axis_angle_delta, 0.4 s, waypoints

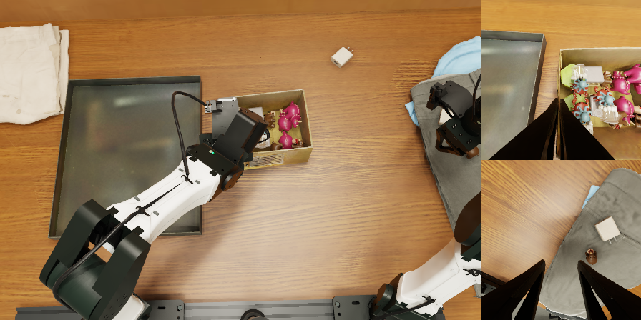R 330 -400 129, 4 6 -100, 58 -81 -3, 49. L 369 60 90, 65 5 -76, 6 -100 -1, 5. Camera 17 29 898, 34 0 -94, -2 -100 -1

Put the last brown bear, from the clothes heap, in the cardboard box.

right position: 0.2 -5.8 -0.2; rotation: 0.19 -0.35 0.92 11.6; gripper: 5.5
left position: 0.0 0.0 0.0; rotation: -0.03 0.32 -0.95 0.1; gripper: 0.0
